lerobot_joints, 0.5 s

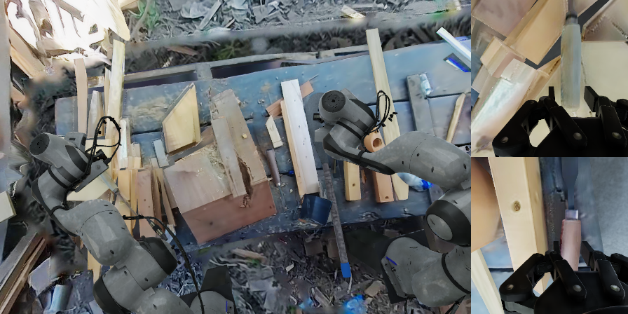R joints 0 35 17 -110 -29 132 54, 569 -256 18, -8 -22 -97, 32 92 -24, 40. L joints 12 49 15 -77 -13 111 5, 618 644 44, -22 -10 -97, -39 92 0, 52. Camera 450 156 1424, 6 -1 -100, -26 -97 0
{"right_j1.pos": -0.1, "right_j2.pos": 35.0, "right_j3.pos": 17.5, "right_j4.pos": -109.8, "right_j5.pos": -29.1, "right_j6.pos": 131.6, "right_j7.pos": 54.4, "right_grip.pos": 46, "left_j1.pos": 11.7, "left_j2.pos": 49.5, "left_j3.pos": 15.2, "left_j4.pos": -77.5, "left_j5.pos": -12.8, "left_j6.pos": 111.2, "left_j7.pos": 5.1, "left_grip.pos": 58}

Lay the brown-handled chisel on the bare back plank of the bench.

{"right_j1.pos": -0.1, "right_j2.pos": 35.0, "right_j3.pos": 17.5, "right_j4.pos": -109.8, "right_j5.pos": -29.1, "right_j6.pos": 131.6, "right_j7.pos": 54.4, "right_grip.pos": 46, "left_j1.pos": 11.6, "left_j2.pos": 49.9, "left_j3.pos": 15.5, "left_j4.pos": -76.6, "left_j5.pos": -12.7, "left_j6.pos": 110.8, "left_j7.pos": 4.9, "left_grip.pos": 58}
